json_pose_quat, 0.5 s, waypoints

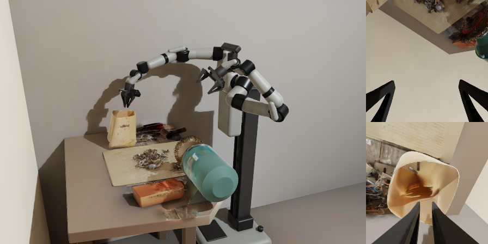R 609 -118 247, 24 11 -97, 93 27 26, 17. L 279 255 419, 79 -1 -61, -32 84 -44, 89. Camera 918 1698 806, -32 -88 -34, -94 34 0
{"right": {"position": [0.609, -0.118, 0.247], "rotation": [0.063, 0.595, 0.793, 0.116], "gripper": 0.017}, "left": {"position": [0.279, 0.255, 0.419], "rotation": [0.421, -0.251, 0.862, -0.130], "gripper": 0.089}}

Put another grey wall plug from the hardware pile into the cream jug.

{"right": {"position": [0.537, -0.011, 0.203], "rotation": [0.022, 0.574, 0.817, 0.050], "gripper": 0.016}}
